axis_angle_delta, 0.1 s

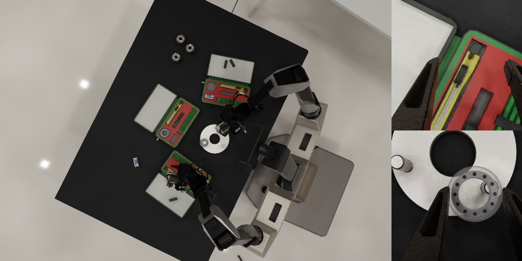R 302 -53 65, 29 53 -79, 87 -49 -1, 43. L 422 231 85, 70 19 -69, 28 -96 2, 52. Camera 377 77 1464, 2 -5 -100, -90 -43 0

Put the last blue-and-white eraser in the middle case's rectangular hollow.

right position: 4.9 -6.7 0.5; rotation: 0.13 -0.26 -0.96 1.5; gripper: 0.0
left position: 7.5 0.6 -0.8; rotation: 0.15 -0.21 0.97 9.8; gripper: 5.6
